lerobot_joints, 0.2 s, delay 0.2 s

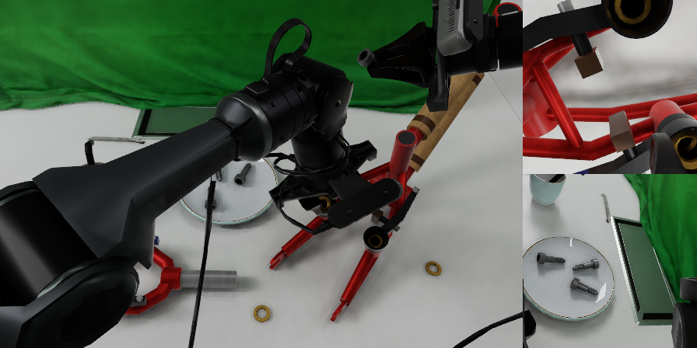R joints -1 108 -96 64 66 -113, 456 -121 278, 36 81 -46, 90 -17 40, 12. L joints -44 128 -118 -5 69 115, 362 -71 113, 16 -25 -95, -38 88 -29, 33. Camera 33 40 536, 67 -3 -75, 0 -100 3
{"right_j1.pos": -0.6, "right_j2.pos": 108.2, "right_j3.pos": -96.2, "right_j4.pos": 63.6, "right_j5.pos": 65.8, "right_j6.pos": -112.9, "right_grip.pos": 12, "left_j1.pos": -44.2, "left_j2.pos": 127.5, "left_j3.pos": -117.8, "left_j4.pos": -5.2, "left_j5.pos": 68.7, "left_j6.pos": 115.0, "left_grip.pos": 33}

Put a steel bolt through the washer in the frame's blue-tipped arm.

{"right_j1.pos": -0.6, "right_j2.pos": 108.2, "right_j3.pos": -96.2, "right_j4.pos": 63.6, "right_j5.pos": 65.8, "right_j6.pos": -112.9, "right_grip.pos": 0, "left_j1.pos": -43.7, "left_j2.pos": 121.1, "left_j3.pos": -113.5, "left_j4.pos": -5.4, "left_j5.pos": 67.3, "left_j6.pos": 115.1, "left_grip.pos": 31}
